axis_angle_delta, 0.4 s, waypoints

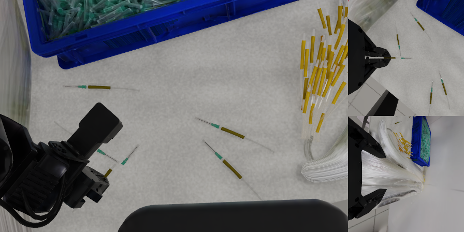R 266 -449 167, 75 30 -59, 38 -92 2, 103. L 162 270 49, 0 0 -100, -62 -79 0, 4. Camera 144 -17 866, 17 18 -97, 4 -98 -17

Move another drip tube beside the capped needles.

left position: -0.2 0.0 -1.7; rotation: 0.15 0.98 -0.09 0.3; gripper: 0.0
